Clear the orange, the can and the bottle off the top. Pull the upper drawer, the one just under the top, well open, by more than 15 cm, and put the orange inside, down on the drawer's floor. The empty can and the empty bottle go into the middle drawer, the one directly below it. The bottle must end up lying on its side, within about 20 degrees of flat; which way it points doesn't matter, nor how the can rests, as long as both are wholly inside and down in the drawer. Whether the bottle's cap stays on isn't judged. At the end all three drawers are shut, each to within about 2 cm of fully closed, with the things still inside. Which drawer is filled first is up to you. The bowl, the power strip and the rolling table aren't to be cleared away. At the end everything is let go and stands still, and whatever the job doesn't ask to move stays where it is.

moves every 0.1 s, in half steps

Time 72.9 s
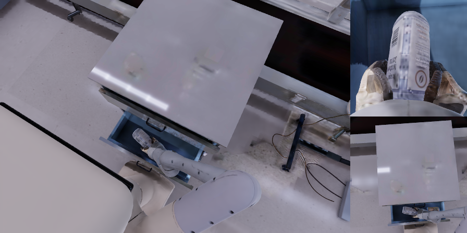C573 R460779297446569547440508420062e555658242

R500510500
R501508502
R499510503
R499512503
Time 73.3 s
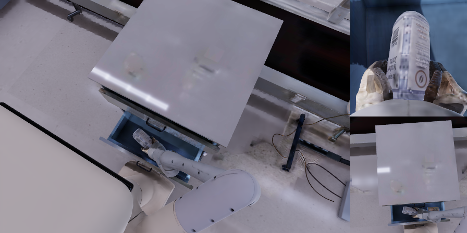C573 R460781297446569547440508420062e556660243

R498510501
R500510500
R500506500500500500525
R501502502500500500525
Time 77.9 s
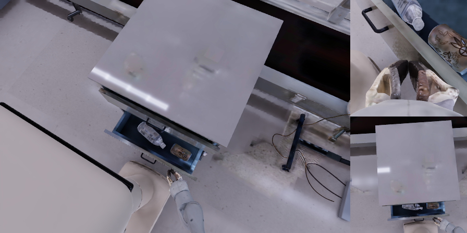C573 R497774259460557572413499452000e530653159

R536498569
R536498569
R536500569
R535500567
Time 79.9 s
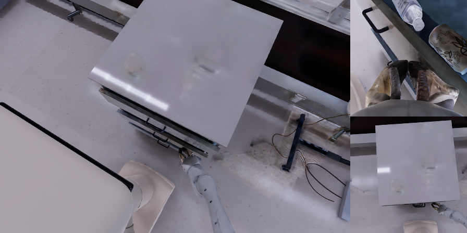C573 R511773288460557572413499451000e547656184

R505502501
R504502500
R504502500
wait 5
R500488484500500500514
R498478469500500500507
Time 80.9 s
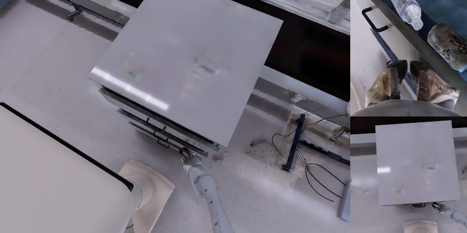C573 R512772287460557572412500452006e545654182

R493460446500498500525
R492448432500498500520
R498442429500500500540
R499442431500500500540
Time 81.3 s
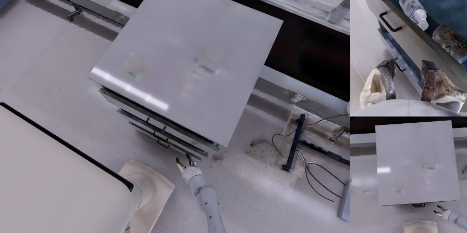C573 R512762274459557572413499451048e535644171

R499450440499500498540
R500456449499500498540
R496466463500500500540
R497476472500500500529
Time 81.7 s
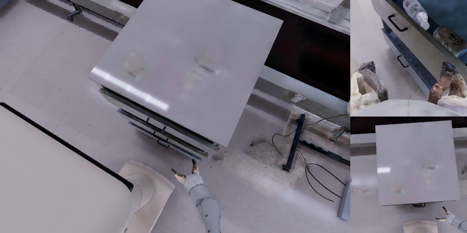C573 R513755265460557572412499452105e524636164

R495486484500498500513
R494494494
R493500497
R493500497
R495500499
R493500497
R495500499
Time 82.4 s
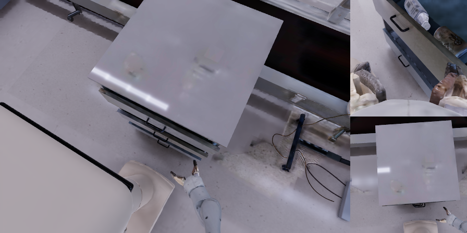C573 R512754264460557572413500452113e522635163

hold
hold
hold
hold
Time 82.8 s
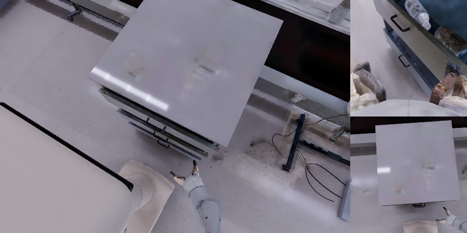C573 R512754264460557572413499451113e522635163

hold
hold
hold
hold
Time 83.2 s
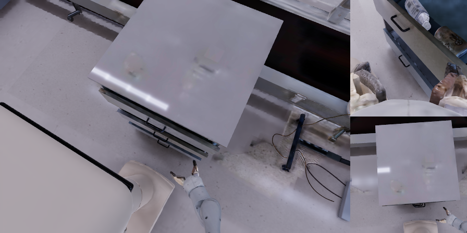C573 R512754264460557572413499451113e522635163

hold
hold
hold
hold
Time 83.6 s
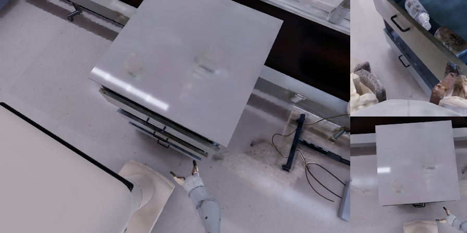C573 R512754264460557572413499451113e522635163

done
